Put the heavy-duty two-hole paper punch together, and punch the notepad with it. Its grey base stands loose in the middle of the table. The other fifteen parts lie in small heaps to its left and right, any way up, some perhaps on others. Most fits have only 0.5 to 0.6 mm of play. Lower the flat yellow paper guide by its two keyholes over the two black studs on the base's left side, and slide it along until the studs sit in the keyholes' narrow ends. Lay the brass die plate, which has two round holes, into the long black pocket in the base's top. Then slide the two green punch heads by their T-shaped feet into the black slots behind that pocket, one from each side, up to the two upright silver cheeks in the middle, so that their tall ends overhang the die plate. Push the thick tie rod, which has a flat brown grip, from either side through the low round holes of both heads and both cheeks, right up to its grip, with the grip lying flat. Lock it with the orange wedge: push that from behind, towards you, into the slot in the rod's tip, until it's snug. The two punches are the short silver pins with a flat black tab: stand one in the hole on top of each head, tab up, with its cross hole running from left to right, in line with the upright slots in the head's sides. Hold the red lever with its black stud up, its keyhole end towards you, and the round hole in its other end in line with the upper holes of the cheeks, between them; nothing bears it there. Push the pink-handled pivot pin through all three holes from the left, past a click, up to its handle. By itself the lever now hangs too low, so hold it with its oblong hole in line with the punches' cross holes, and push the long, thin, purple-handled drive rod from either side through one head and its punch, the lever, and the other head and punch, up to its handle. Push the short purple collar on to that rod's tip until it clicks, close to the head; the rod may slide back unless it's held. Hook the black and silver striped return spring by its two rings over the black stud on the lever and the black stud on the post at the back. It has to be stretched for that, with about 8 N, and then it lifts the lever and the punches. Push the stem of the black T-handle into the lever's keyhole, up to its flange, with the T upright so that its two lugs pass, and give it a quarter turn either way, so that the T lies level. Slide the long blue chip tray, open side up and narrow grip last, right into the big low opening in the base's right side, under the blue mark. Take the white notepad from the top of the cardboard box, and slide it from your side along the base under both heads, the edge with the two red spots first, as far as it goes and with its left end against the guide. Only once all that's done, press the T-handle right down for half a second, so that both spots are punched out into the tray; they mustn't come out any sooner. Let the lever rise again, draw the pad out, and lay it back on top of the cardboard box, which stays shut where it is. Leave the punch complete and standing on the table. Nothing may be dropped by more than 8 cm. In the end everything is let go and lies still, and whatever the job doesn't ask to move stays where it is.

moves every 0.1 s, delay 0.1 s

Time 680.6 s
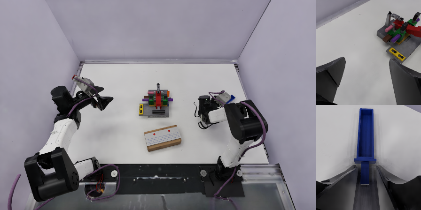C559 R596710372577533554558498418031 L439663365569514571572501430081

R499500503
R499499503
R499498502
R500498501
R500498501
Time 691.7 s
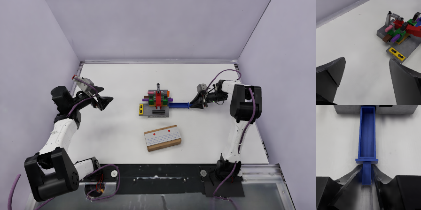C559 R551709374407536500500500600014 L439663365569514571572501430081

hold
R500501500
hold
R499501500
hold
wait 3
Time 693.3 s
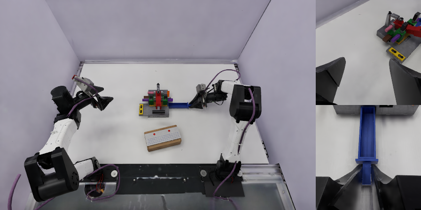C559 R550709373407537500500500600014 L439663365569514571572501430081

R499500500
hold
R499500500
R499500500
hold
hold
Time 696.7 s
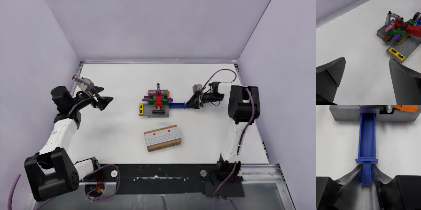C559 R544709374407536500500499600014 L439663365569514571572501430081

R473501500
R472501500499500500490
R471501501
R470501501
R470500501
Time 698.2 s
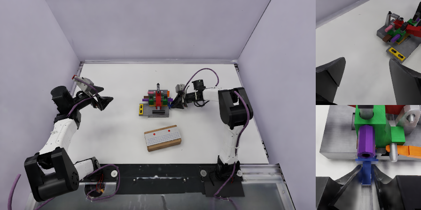C559 R522709373407536500500500600014 L439663365569514571572501430081

R490500500
R492500500
R493500500
R493500500
R493500500
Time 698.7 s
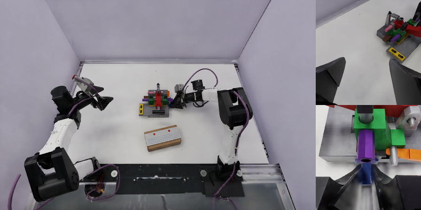C559 R521709373407536500500500600013 L439663365569514571572501430081

R494500500
R493500500
R493500500
R493500500
R502497502501501500514
R509495503502502500510
R512494504502502499509
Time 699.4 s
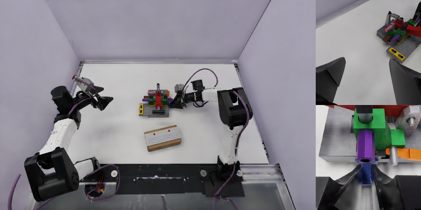C559 R521709373407536500500501600019 L439663365569514571572501430081

R511495505
R509498505
R511492507502500500500
R513483509504499501500
R514483507503499501500
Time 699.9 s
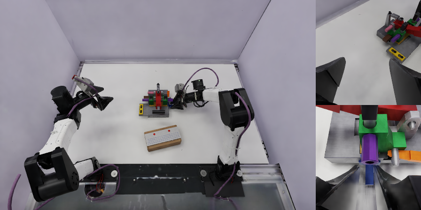C559 R521707372407537500500501600023 L439663365569514571572501430081

R513485503501499500500
R510490501
R508495502
R507496505
R507496507503500500500
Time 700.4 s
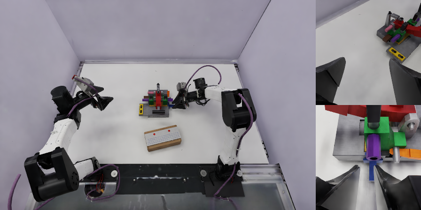C559 R523704371407537498499504600023 L439663365569514571572501430081

R507496509504500500500
R506495509504500500500
R506495511505501501500
R506496510504501501500
R504499506
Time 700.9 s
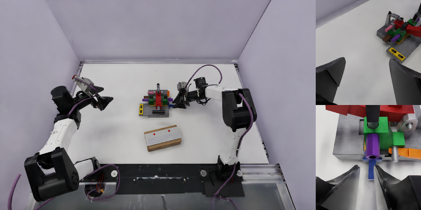C559 R524703371407537498499503600023 L439663365569514571572501430081

R501499504
hold
hold
hold
hold
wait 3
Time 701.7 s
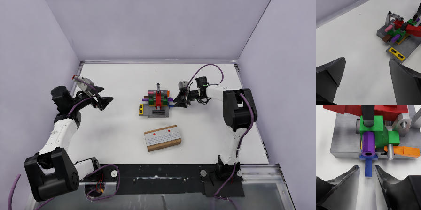C559 R525703373407536499500501600023 L439663365569514571572501430081

hold
hold
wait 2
R495511496498499499500
R491518493498499498500
R489523491497499497500
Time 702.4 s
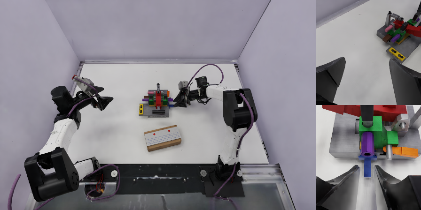C559 R525702373407536500499499600023 L439663365569514571572501430081

R488528489495499497500
R491530488493500496500
R493528493494501496500
R495523496496501497500
R494520498498501497500
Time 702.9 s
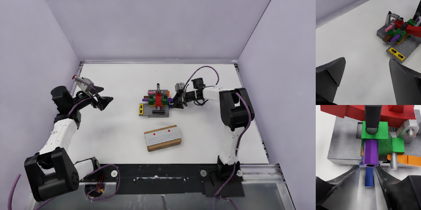C559 R521705372406535497497499600023 L439663365569514571572501430081

R496519498498502497500
R496517498497502497500
R496517497496502497500
R497516498496503497500
R498516498495503497500
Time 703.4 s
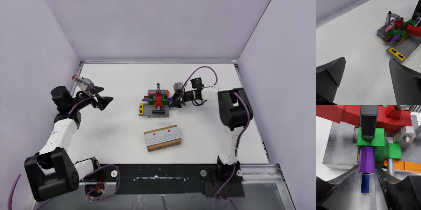C559 R518705374406534498497496600023 L439663365569514571572501430081

R499517498496503497500
R499517497497502497500
R499517496497501497500
R499518496497501496500
R499518495497501496500
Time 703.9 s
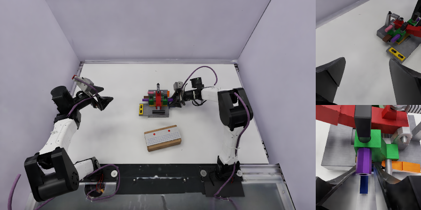C559 R518704374406533499498497600023 L439663365569514571572501430081

R499517495497501496500
R499517495497501497500
R499515495496501497500
R499513494496500497500
R499512494497500497500
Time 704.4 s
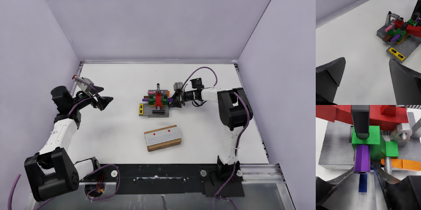C559 R518706375406534501500497600023 L439663365569514571572501430081

R499512494497500497500
R505498500501499498500
R512484506506499499500
R516484508506500499500
R520485509505501499500
R516491506502502499500
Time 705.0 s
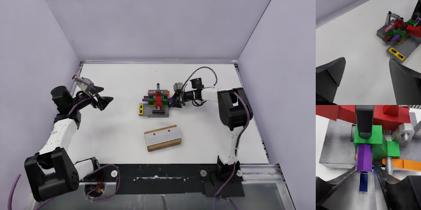C559 R519706374406535500498496600023 L439663365569514571572501430081

R512494504501502499500
R507497502500501499500
R504499500499500499500
R505501499498500500500
R505503498497501500500
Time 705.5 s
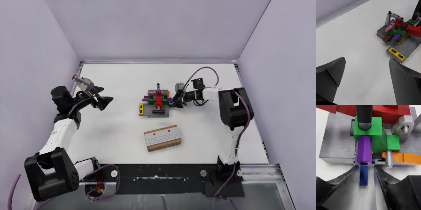C559 R521707374407536500499496600023 L439663365569514571572501430081

R505503497
R504503497497500500500
R503502497
R503500500
R503496500
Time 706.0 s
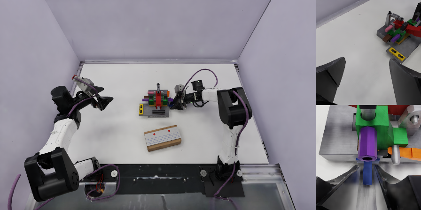C559 R521711373407536499499500600023 L439663365569514571572501430081

R503494501
R503493501
R503493501
R503493501
R503493501
R503493501
R502493502
R501493502
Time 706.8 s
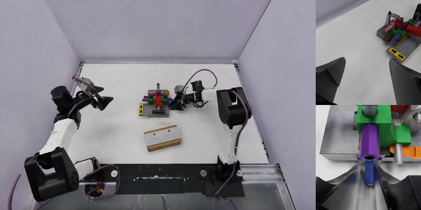C559 R521711372407537498499501600023 L439663364569514571572501430081

R500493502
R500493502
R500493502
R500493502
R500494502
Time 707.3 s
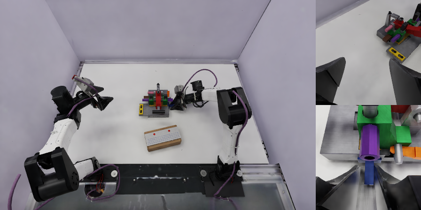C559 R521711372407537498498501600023 L439663364569514571572501430081

R500494502
R500495501
R500496501
R499497501
hold
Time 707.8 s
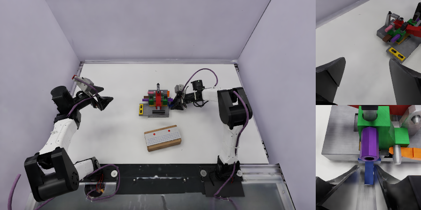C559 R521710372407537498498501600023 L439663364569514571572501430081

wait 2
R497500501
R494500500
R493500501
R492501501
R492501500
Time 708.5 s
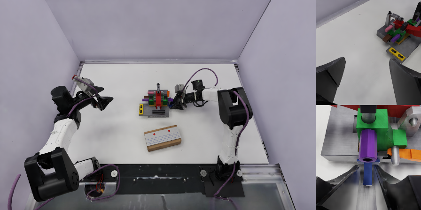C559 R521709373407536499499500600023 L439663364569514571572501430081

R491502500
R490502499
R490503499
R492503499
R494504499
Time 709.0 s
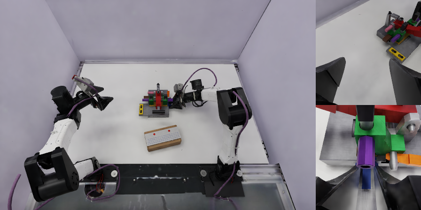C559 R520708373406535499499500600023 L439663364569514571572501430081

R494504499
R495504499
R495504499
R495504499
R495504499
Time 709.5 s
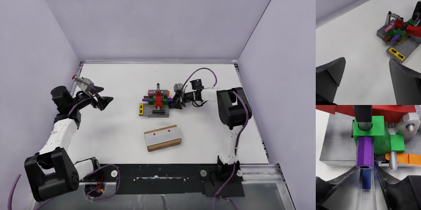C559 R519708373406535499499501600023 L439663364569514571572501430081

R495504499
R495504499
R495503498
R496503498
R511489501502499501477
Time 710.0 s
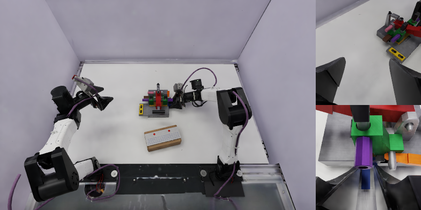C559 R519709374407536500500502600023 L439663364569514571572501430081

R526475505502500502477
R532466503502500502485
R535457501501500502487
R539451500501501503487
R540444499502500505487
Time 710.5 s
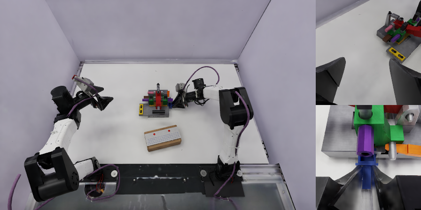C559 R524708373408540498499502600014 L439663364569514571572501430081

R542446502500502505490
R545448504496504505490
R500500500500500500490
R500500500
R496500501501501503490
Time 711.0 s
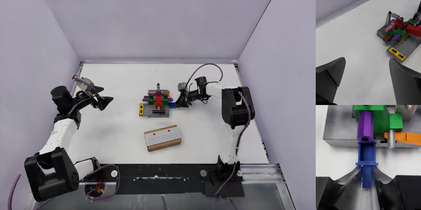C559 R529708374411546498498501600014 L439663364569514571572501430081

R498499501501501503490
hold
R501499501
R502499501
R501499501
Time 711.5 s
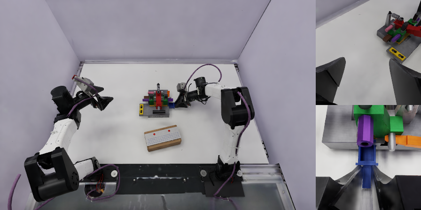C559 R528708374411545498498501600013 L439663364569514571572501430081

R502499501
R501499501
hold
hold
hold
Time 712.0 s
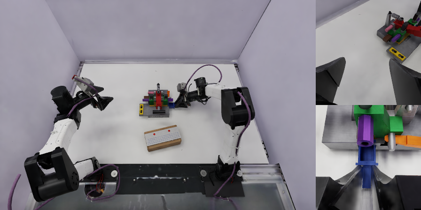C559 R528708374410544499499501600013 L439663364569514571572501430081

hold
R495499499
R489499498
R485499499
R482499499
R480499500
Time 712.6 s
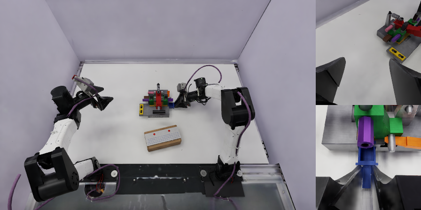C559 R526708374410543499499500600013 L439663364569514571572501430081

R484499500
R489499500
R490499500
R490499500
R490499500
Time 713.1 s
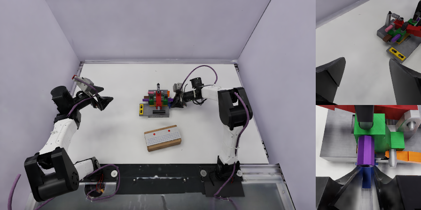C559 R521708374409542499498500600014 L439663364569514571572501430081

R489499500
R492499500
R493499500
R493499500
R493499500
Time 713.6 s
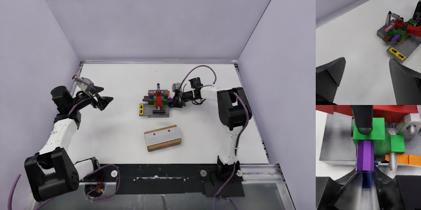C559 R520708374409542499499501600014 L439663364569514571572501430081

R493499500
R493499500
R493499500
R493499500
R500501500500501501515
R506502500499502504515
R506502500499502504514
R505502498498502502500
R504502497497502500500
R504504496495502498500
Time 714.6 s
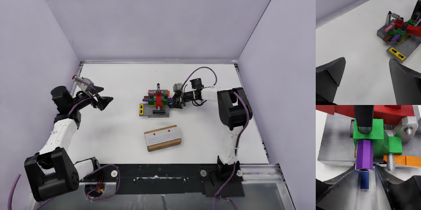C559 R520708374407538500499496600027 L439663364569514571572501430081

R511501493495502498500
R517498491494502497500
R517498491494502497500
R515488494496501497500
R509480497498499497500
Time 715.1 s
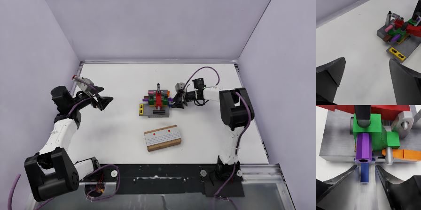C559 R523707374407537501501497600027 L439663364569514571572501430081

R506479497498498497500
R505478501498499497500
R505485499497499497500
R505493496496500497500
R504497495496500498500
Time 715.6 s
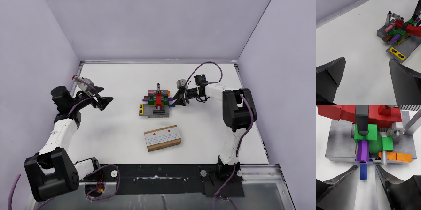C559 R524700375408538500499497600027 L439663364569514571572501430081

R504499496496501498500
R504498497497501498500
R504498497497501498500
R503498497497501498500
R503498499
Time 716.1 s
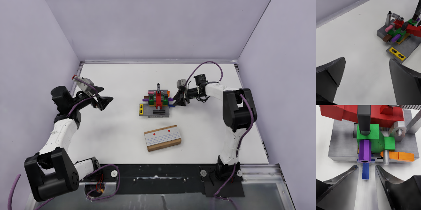C559 R524700374408539499499499600027 L439663364569514571572501430081

R502499500
R501500502
R501501502
R501501502
R501502502
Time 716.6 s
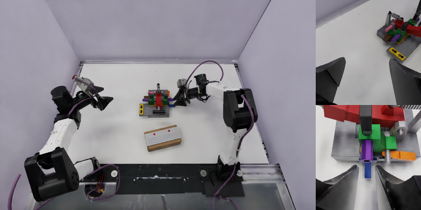C559 R525699373408539499499501600027 L439663364569514571572501430081

R500502501
R500502501
R500502501
hold
hold
hold
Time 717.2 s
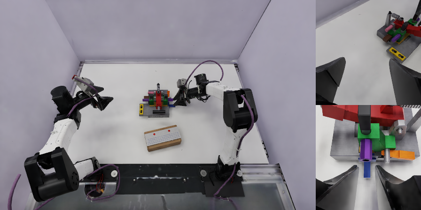C559 R525700374408540499499501600027 L439663364569514571572501430081

R510505510498502496473
R519509520496504492473
R513510532495506487482
R502518536492506484500
R496527519489504487500
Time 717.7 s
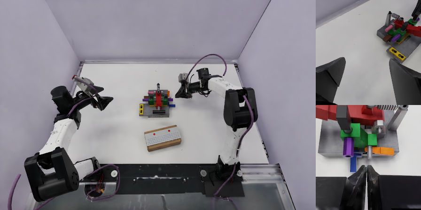C559 R528695383411545506504495600000 L439663364569514571572501430081

R493530518489505487500
R494529517489506487500
R496524522492506489500
R491524520493506490500
R489527512491505491500
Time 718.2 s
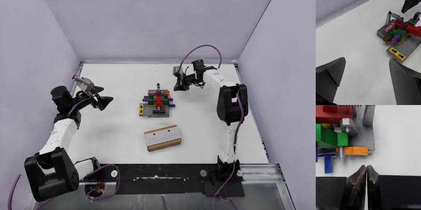C559 R526696396418556511508493599000 L439663364569514571572501430081

R486528508491505492500
R487527504491503494500
R487521503494503496500
R485514506497503498500
R486514504498502498500
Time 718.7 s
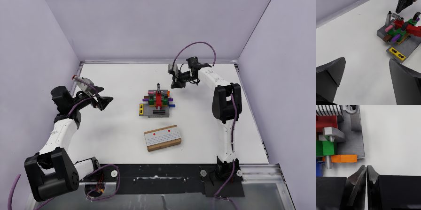C559 R522698400422561513511493599000 L439663364569514571572501430081

R487515502498500498500
R491517500
R494518500497500499500
R497520500496501499500
R497520499496501499500
